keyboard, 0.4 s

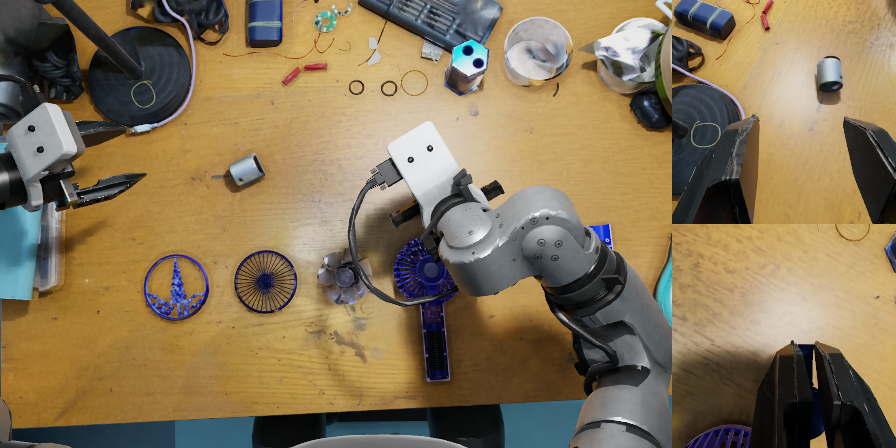R 60 667 132, -18 83 53, 86 -13 49, 8. L -247 603 147, 71 62 35, 44 1 -90, 46. Camera 714, -6 99 12, 100 6 0

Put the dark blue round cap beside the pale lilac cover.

R> d11 s12 i1 q15 l7 x7 L> d8 f5 x1
